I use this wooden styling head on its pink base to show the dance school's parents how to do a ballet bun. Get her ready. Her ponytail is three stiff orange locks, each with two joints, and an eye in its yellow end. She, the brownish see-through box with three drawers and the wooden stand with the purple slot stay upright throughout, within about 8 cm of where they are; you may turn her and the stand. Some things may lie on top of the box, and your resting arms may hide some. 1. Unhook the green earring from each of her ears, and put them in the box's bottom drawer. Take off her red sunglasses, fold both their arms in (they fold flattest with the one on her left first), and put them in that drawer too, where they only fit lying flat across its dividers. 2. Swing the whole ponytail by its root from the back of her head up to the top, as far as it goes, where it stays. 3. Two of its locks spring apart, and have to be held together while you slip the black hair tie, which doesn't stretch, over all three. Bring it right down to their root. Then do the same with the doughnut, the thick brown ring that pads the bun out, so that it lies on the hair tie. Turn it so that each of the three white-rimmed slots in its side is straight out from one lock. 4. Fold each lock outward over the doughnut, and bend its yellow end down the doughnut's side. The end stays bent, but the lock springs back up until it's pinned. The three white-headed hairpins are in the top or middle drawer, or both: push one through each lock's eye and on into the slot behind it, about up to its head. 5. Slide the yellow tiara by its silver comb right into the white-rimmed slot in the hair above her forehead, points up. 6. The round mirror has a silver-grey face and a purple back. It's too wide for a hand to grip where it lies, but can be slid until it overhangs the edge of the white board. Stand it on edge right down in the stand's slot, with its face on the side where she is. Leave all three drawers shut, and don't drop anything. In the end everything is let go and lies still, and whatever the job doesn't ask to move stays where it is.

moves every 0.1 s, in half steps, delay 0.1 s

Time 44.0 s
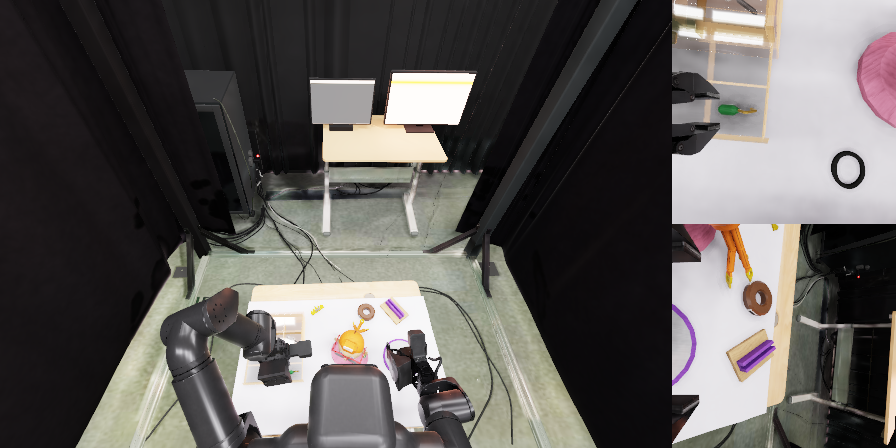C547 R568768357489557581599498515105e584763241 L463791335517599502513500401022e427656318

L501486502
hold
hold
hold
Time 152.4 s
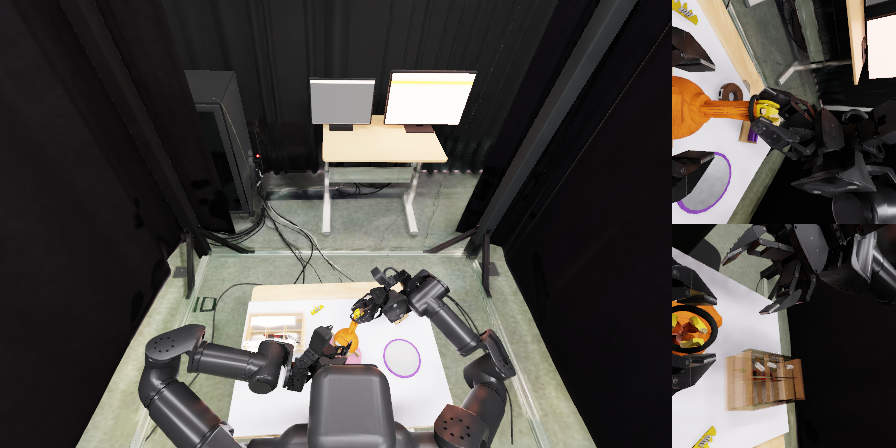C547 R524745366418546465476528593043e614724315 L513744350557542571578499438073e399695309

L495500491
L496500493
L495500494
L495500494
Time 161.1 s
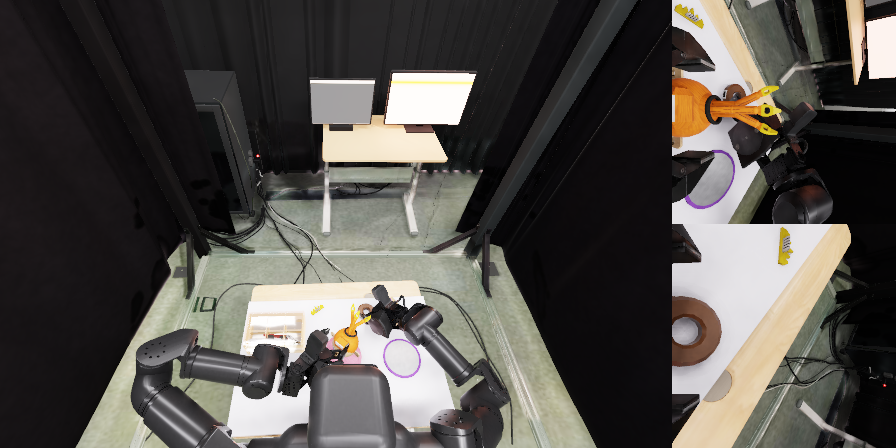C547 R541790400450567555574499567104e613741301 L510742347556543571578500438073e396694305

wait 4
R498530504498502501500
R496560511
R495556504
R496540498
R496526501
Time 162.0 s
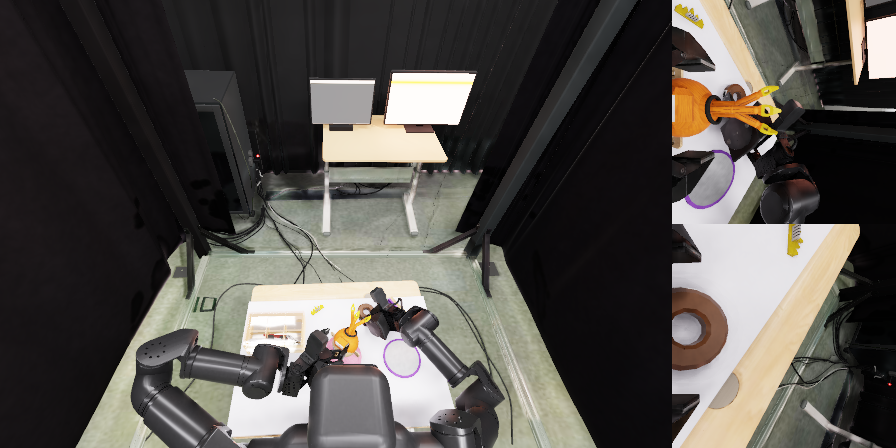C547 R540799401451567555575500566104e610744301 L510742347556543571578500438073e396694305

R497528497
R497526497
R499516498500500500492
R497508497500500500492
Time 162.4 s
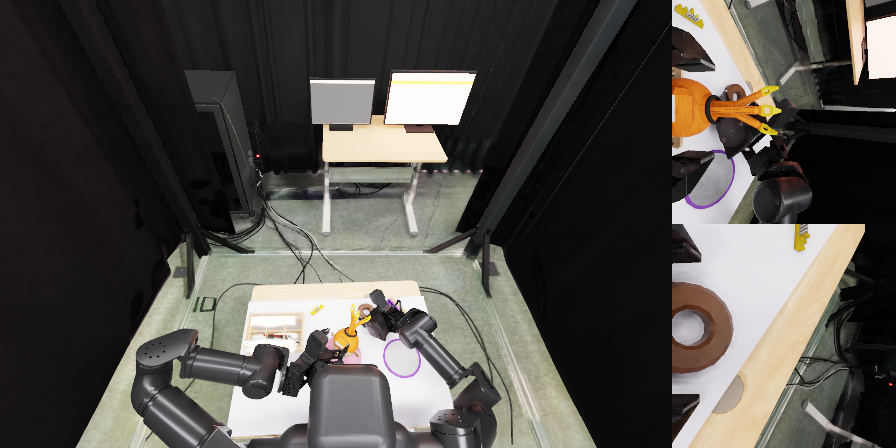C547 R540803401451567555575500566104e609745301 L510742347556543571578500438073e396694305

R497502497500500500484
R499500498500500500484
R499500498500500500484
R499500498500500500484
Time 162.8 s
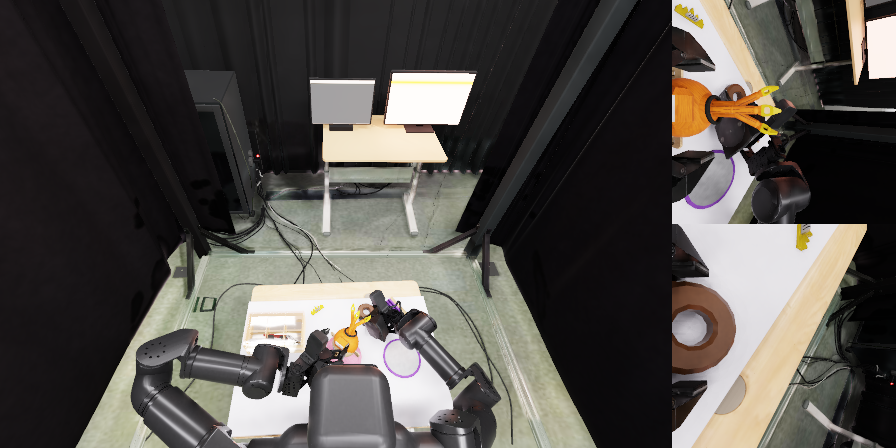C547 R540804401451567556575500566085e609745301 L510742347556543571578500438073e396694305

R499500498500500500484
R499500498500500500488
R499500498500500500489
R500500500500500500492
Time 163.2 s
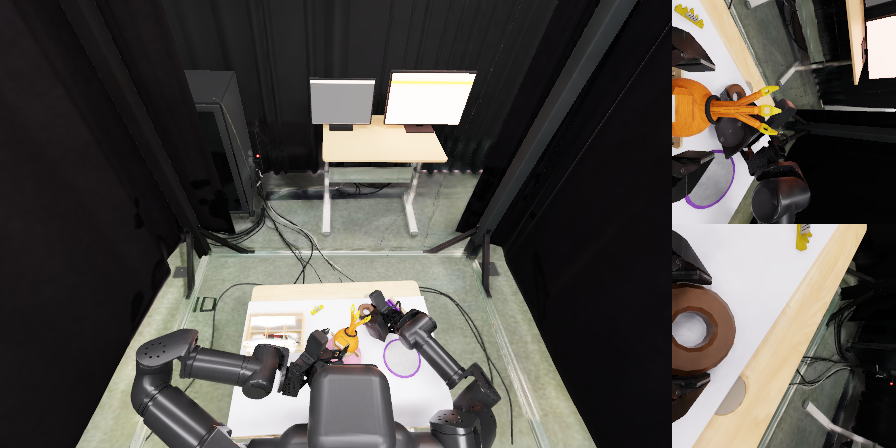C547 R540804401451567556575500566078e609745301 L510742347556543571578500438073e396694305

hold
hold
hold
R500470500
R500440500
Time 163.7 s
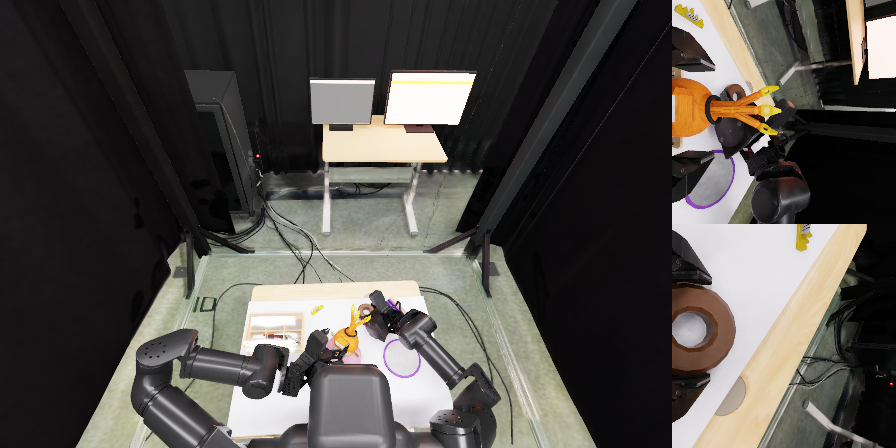C547 R540803401451568555575501566078e609745301 L510742347556543571578500438073e396694305

R501414507
R502408512
R502442509
R503472510
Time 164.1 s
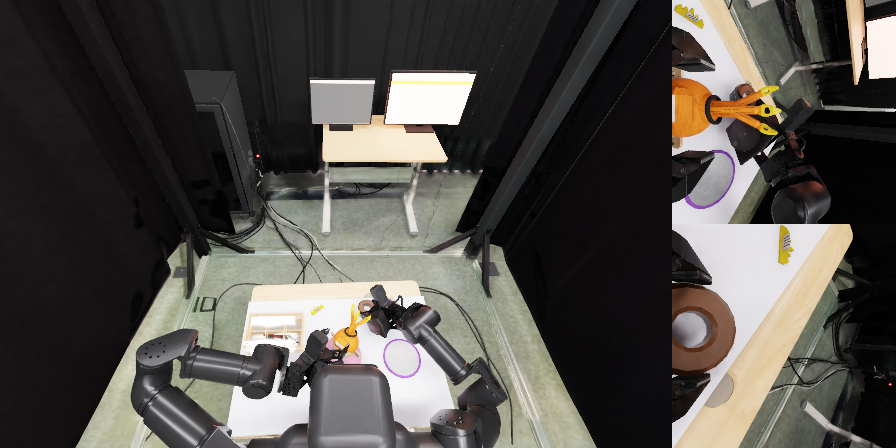C547 R539791400451568555575501566078e612741302 L510742347556543571578500438073e396694305

R504494505
R504496505
R504496505
R504494505
R501496504
R500496503
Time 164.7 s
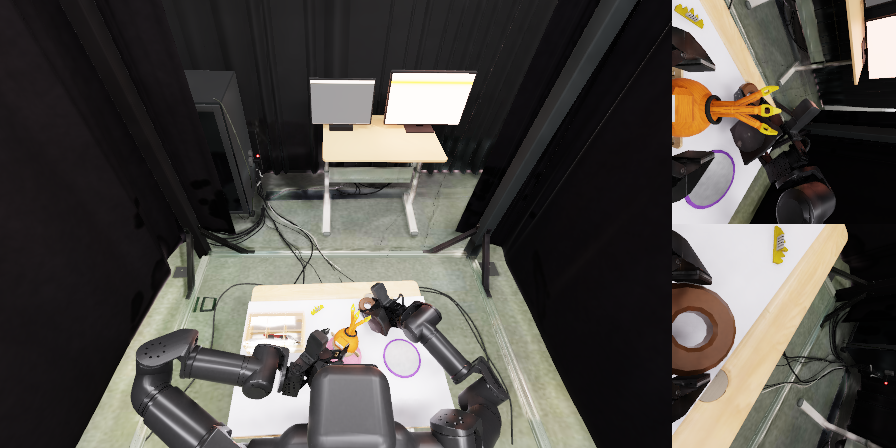C547 R540789401451567555575500566078e612741302 L510742347556543571578500438073e396694306

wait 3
L506506508
L514510517
L516512523
L516512523
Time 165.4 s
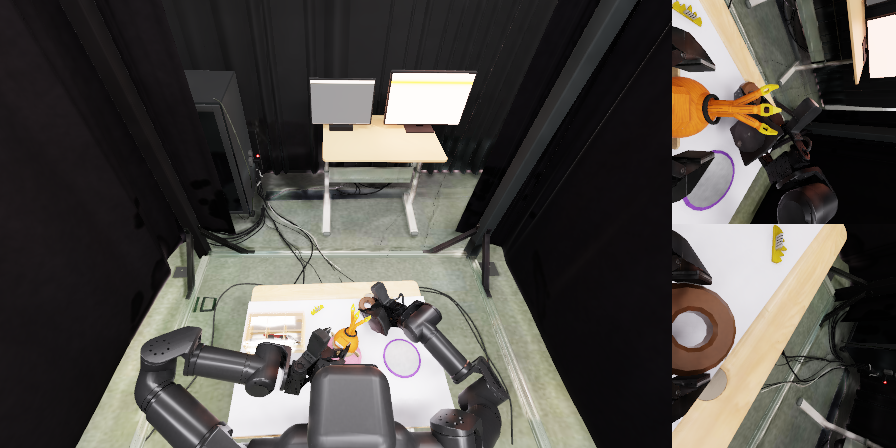C547 R540789401451567556575500566078e612741302 L512744348557543570578500437073e397695307

L516514523
L518512521
L512506514
L512508514
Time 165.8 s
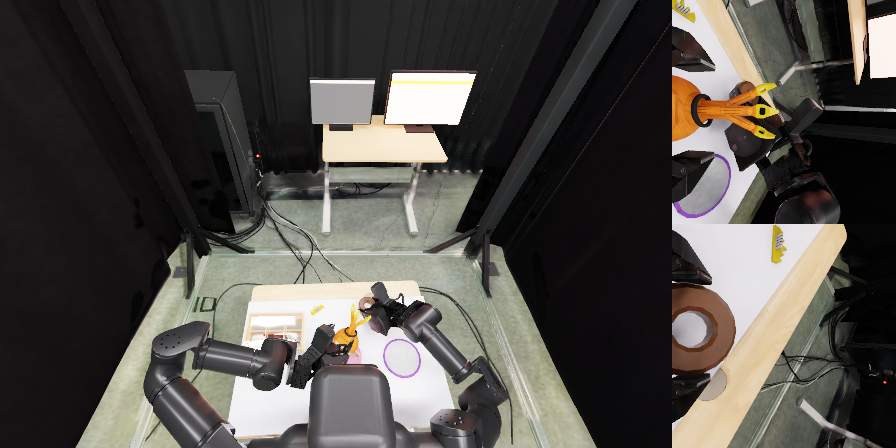C547 R540789401451567556575500566078e612741302 L515746353556543571578500438073e401696312

L515510518
L519512523
L518512524
L516512523
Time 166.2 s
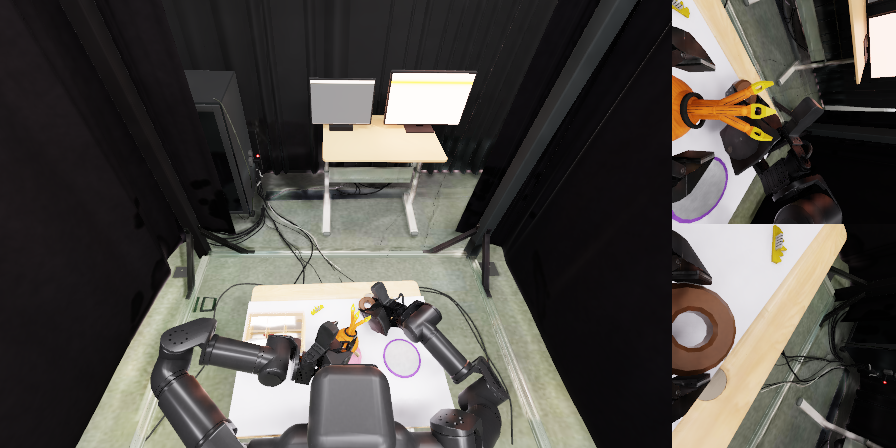C547 R540789401451567556575500566078e612741302 L518748356556543571578500438073e404697315

L518512521
L512508514
L512508514
L515510518
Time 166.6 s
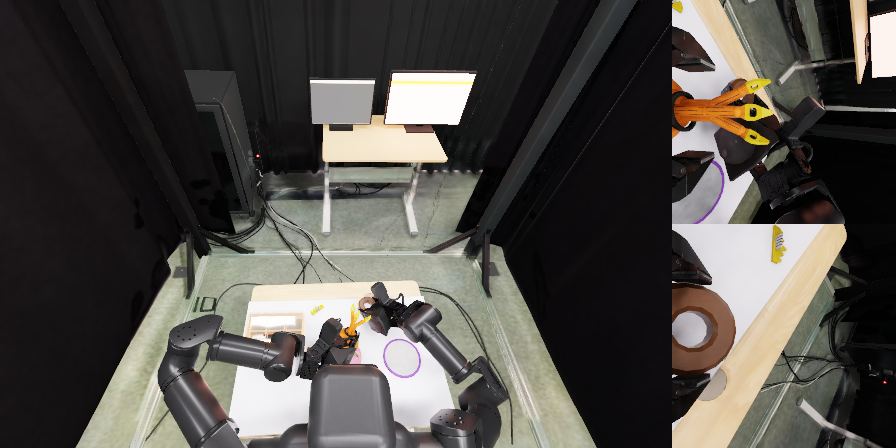C547 R540789401451567556575500566078e612741302 L520750360556543571578500438073e407698317

L518512521
L518512521
L517512520
L517510520
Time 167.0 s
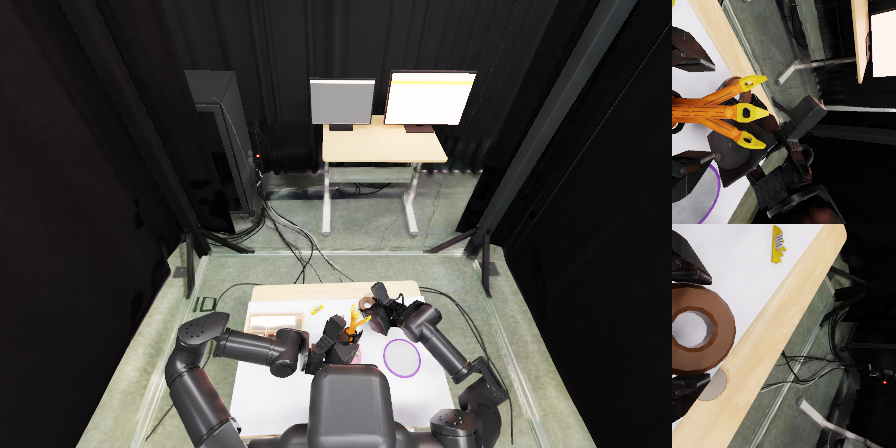C547 R540789401451567556575500566078e612741302 L524753364556543571578500438073e411699320

L515510521
L515510518
L513508515
L512508514
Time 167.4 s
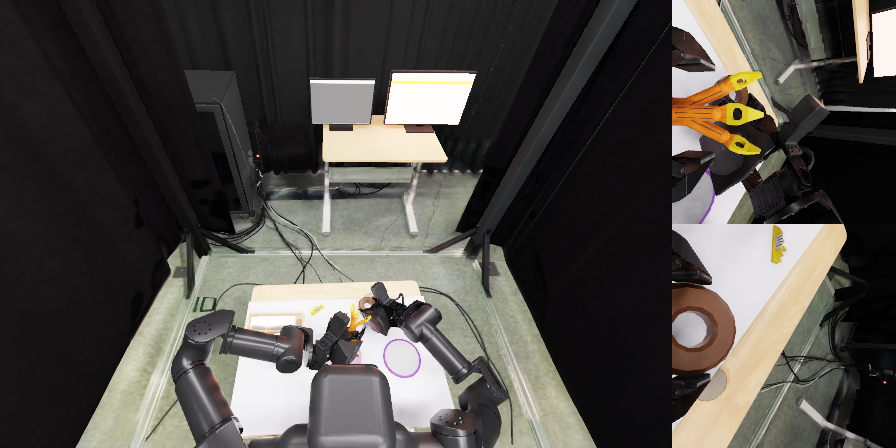C547 R540789401451567556575500566078e612741302 L527755367556543571578500438073e414700322

L512506514
L510506512
L512504511
L511504509
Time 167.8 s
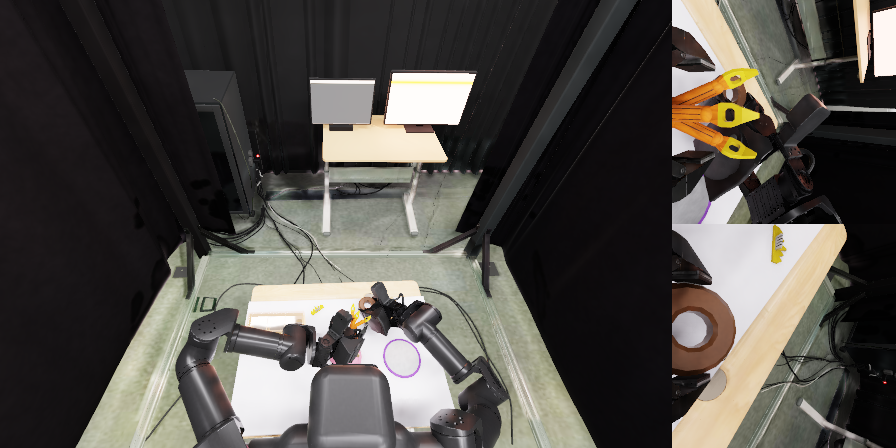C547 R540789401451567556575500566078e612741302 L528757370556543571578500438073e417701324

L509504508
L505504506
L501500502500500500492
L499496496500500500492
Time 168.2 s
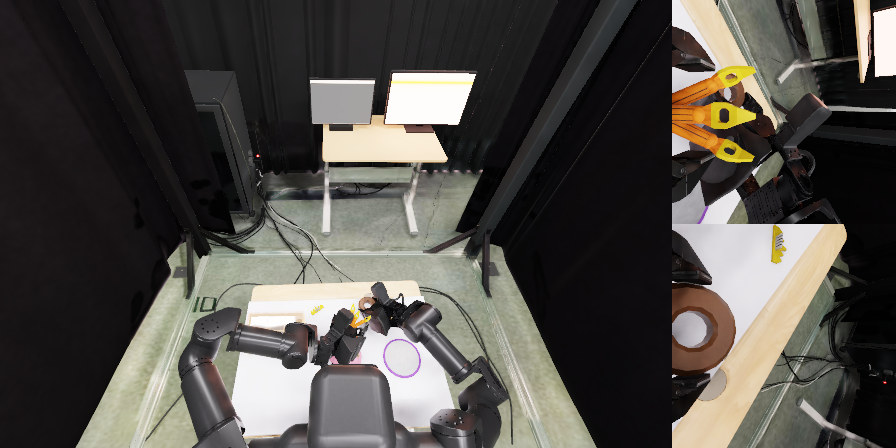C547 R540789401451567556575500566078e612741302 L530758371556543571578500438073e418702324

L498494494500500500487
L496496495500500500484
L496496495500500500484
L496498495500500500488
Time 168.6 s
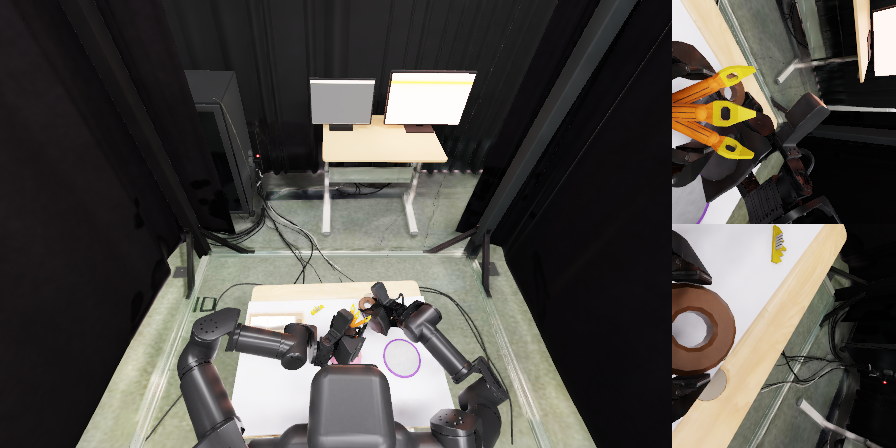C547 R540789401451567556575500566078e612741302 L529757370556543571578500438056e417701324

L496498495500500500484
L495498497500500500486
L495498497500500500490
L497500497
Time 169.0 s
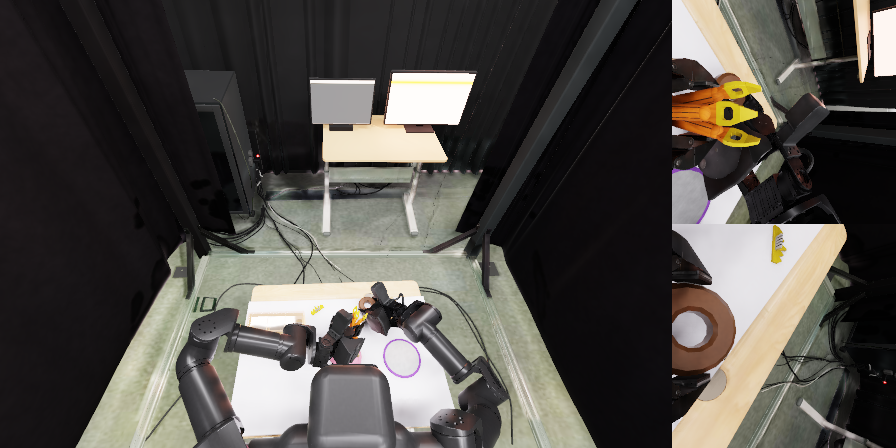C547 R540789401451567556575500566078e612741302 L528756369556543571578500438038e417701324

L497498497500500500489
L496498495500500500492
L496498495501500502492
L496498495
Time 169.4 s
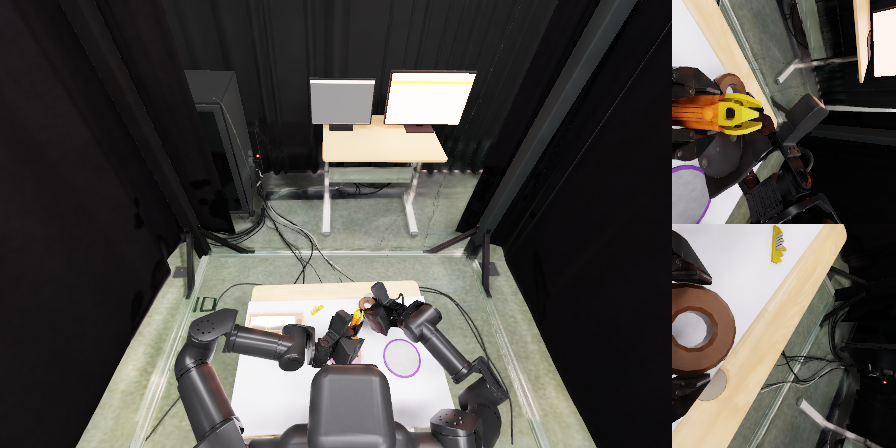C547 R540789401451567556575500566078e612741302 L528756369556543571578500438029e416701323

L497498497
L497500497
L497500497
L497500497
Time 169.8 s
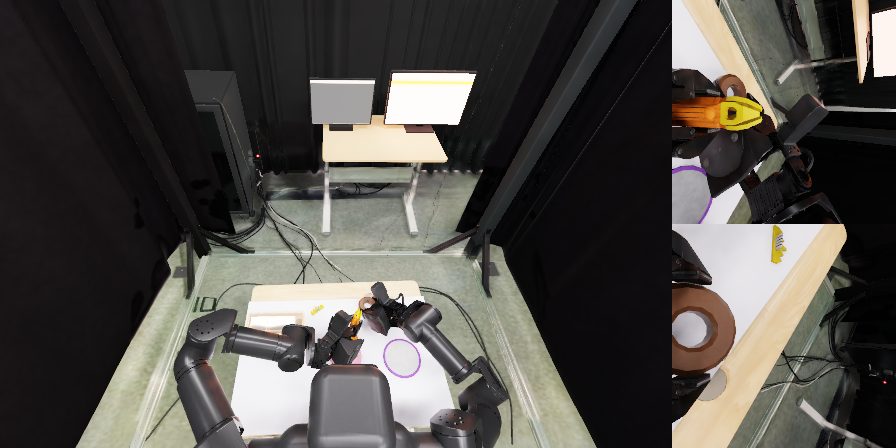C547 R540789401451567556575500566078e612741302 L528755368556543571578500438026e416700323

hold
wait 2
R505464478497498503490
R510428455494496505490
R516404450497496505490
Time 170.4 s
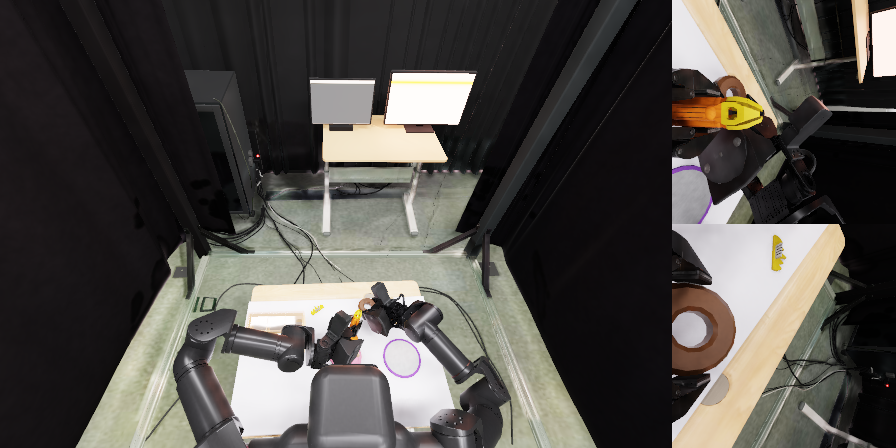C547 R539785397449568553574503567078e614739302 L527755368556543571578500438026e415700323

R517404449497498505490
R516406447497498505490
R517408449497498505490
R517408449495498504490
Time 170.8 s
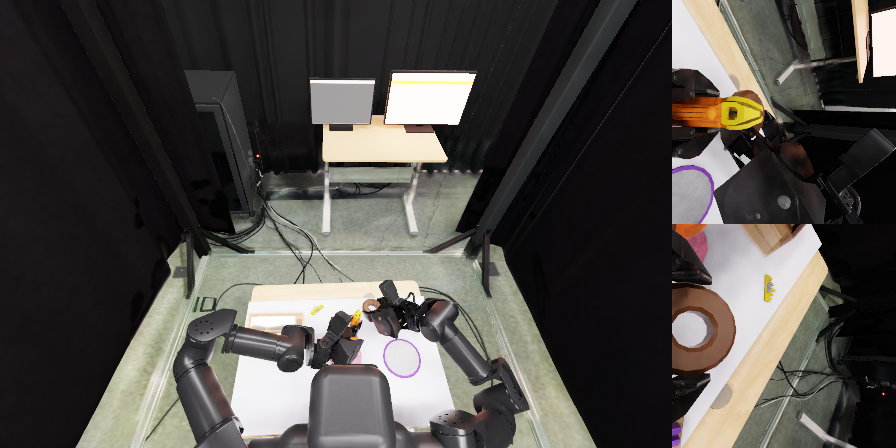C547 R541768388445567550573509568078e621735299 L527755368556543571578500438026e415700323

R518408450495496504490
R518404453497496505490
R520404455497498505490
R514410457497498505490e536438493
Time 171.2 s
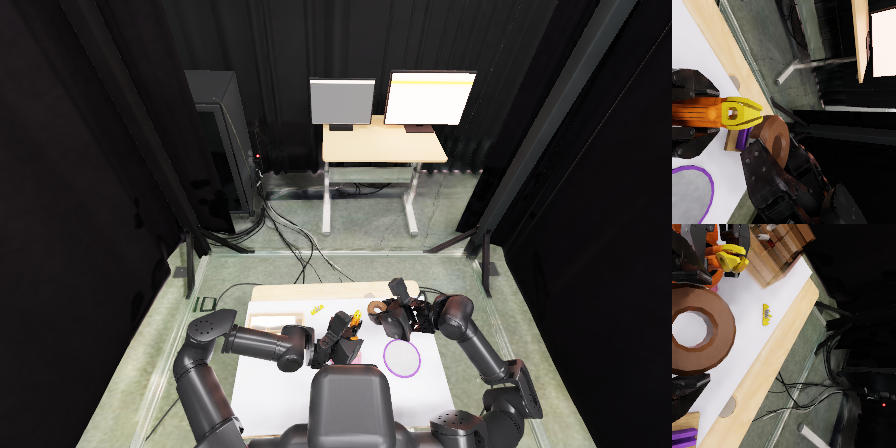C547 R544748375440567544570516570078e627728297 L527755368556543571578500438026e415700323

R509416461497498505490e540430492
R498436473494498505490
R485452482492496506490
R463480502486494512490
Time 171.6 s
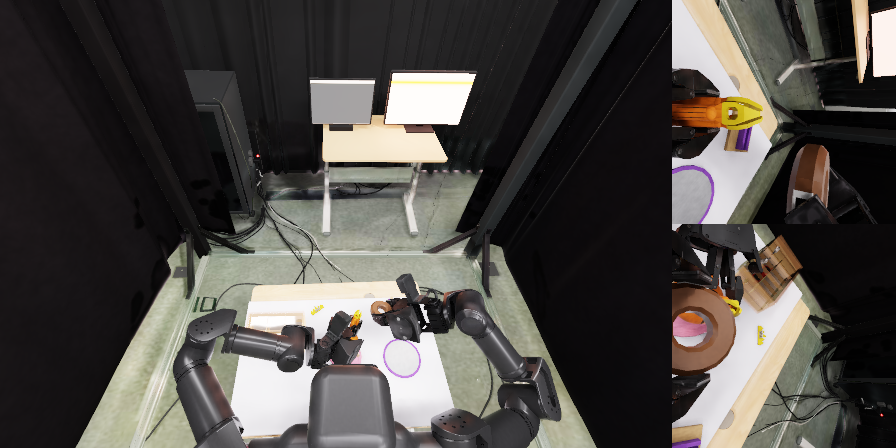C547 R543732367436566539567523571078e631718298 L527755368556543571578500438026e415700323

R450500516483492514490e475500539
R462510514488494510490e483498527
R472512516492498506490
R472514516492498506490
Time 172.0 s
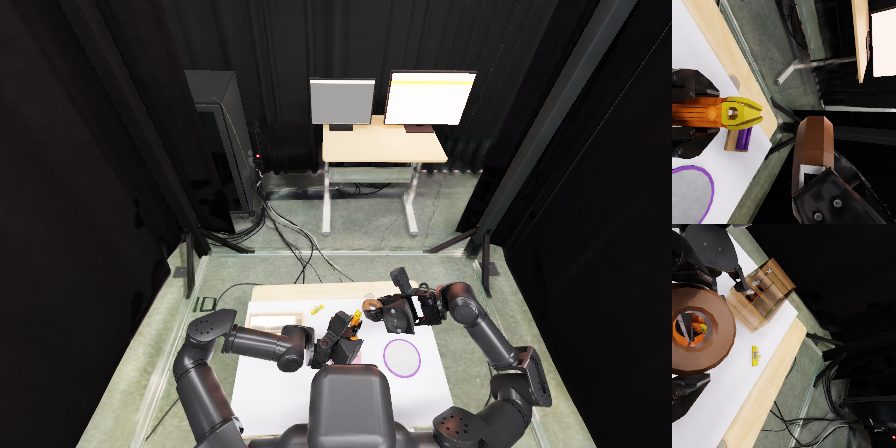C547 R535731368429564531562534571078e628718304 L527755368556543571578500438026e415700323

R472514513492498506490
R478512511494498505490
R482512510495498504490
R486510509e496492508
